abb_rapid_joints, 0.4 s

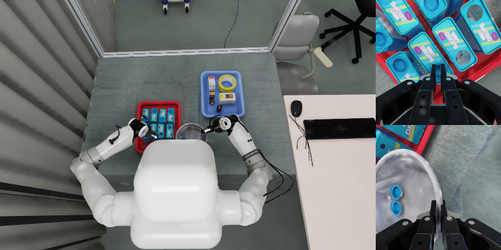R joints -29 -21 34 -79 24 -6 72, 401 -119 94, 7 57 -82, 48 -74 -48, 8. L joints -42 37 -62 -100 -36 18 -72, 388 159 111, 23 -17 -96, -57 -82 0, 9. Camera -16 -39 1252, 36 1 -93, -1 -100 -1
T_ROB_R: MoveAbsJ [-29.1,-21.3,33.7,-78.8,24.2,-6.2,72.0], vmax, fine, tool0;
T_ROB_R: g_MoveTo 7.8;
T_ROB_L: MoveAbsJ [-42.0,36.8,-62.2,-100.1,-35.6,17.6,-71.7], vmax, fine, tool0;
T_ROB_L: g_MoveTo 9.2;

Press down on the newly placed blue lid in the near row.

T_ROB_R: g_MoveTo 0.0;
T_ROB_L: MoveAbsJ [-41.3,36.9,-62.6,-99.6,-35.9,17.1,-70.8], vmax, fine, tool0;
T_ROB_L: g_MoveTo 8.7;
